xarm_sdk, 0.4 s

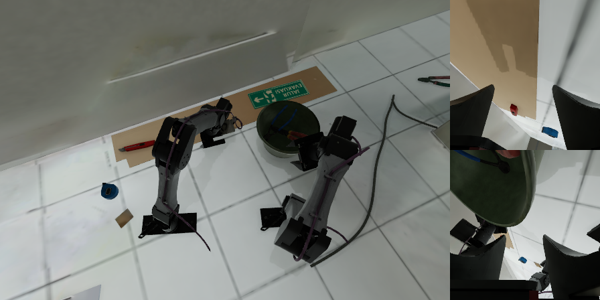R 179 -237 208, 48 14 -86, -84 -21 -50, 56. L 379 107 27, 29 24 -93, -91 -24 -35, 87. Camera -173 11 945, 46 -1 -89, -6 -100 -2
right.set_servo_cartesian([178.9, -236.7, 208.3, -149.7, 0.8, -75.3])
right.set_gripper_position(549)
left.set_servo_cartesian([379.4, 107.4, 27.3, -159.5, 8.6, -71.9])
left.set_gripper_position(850)

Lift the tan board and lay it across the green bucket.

right.set_servo_cartesian([179.0, -236.7, 208.3, -149.7, 0.8, -75.3])
right.set_gripper_position(547)
left.set_servo_cartesian([414.9, 125.7, 23.0, -160.8, 8.7, -71.1])
